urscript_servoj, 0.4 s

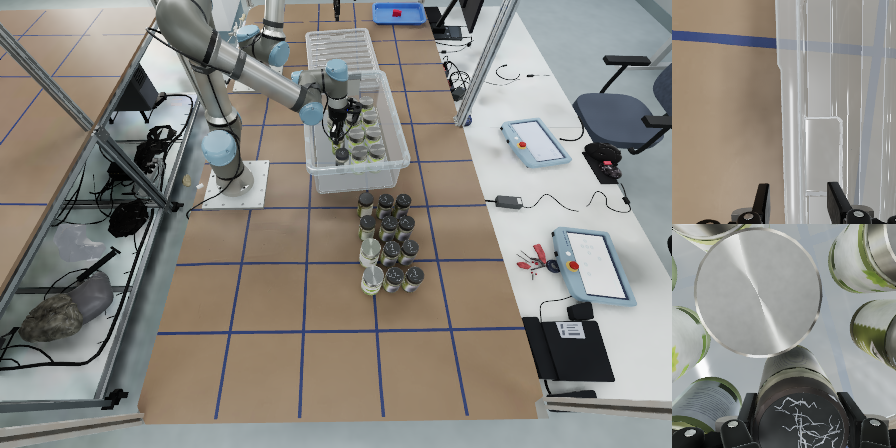R joints 96 -85 124 -130 -90 24, 429 -196 98, 0 0 -100, -30 -95 0, 57. L joints -33 -113 -100 -58 90 51, 432 801 97, 0 -1 -100, 9 -100 1, 44. Camera 427 -1133 997, -1 50 -87, 100 -1 -2
servoj([1.6737, -1.4879, 2.1594, -2.2622, -1.5734, 0.4153]) # right
rq_move(88) # right
servoj([-0.5722, -1.9717, -1.7396, -1.0042, 1.5632, 0.8953]) # left
rq_move(129) # left

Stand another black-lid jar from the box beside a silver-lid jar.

servoj([1.6738, -1.5677, 2.0820, -2.1047, -1.5734, 0.4154]) # right
rq_move(206) # right
rq_move(126) # left
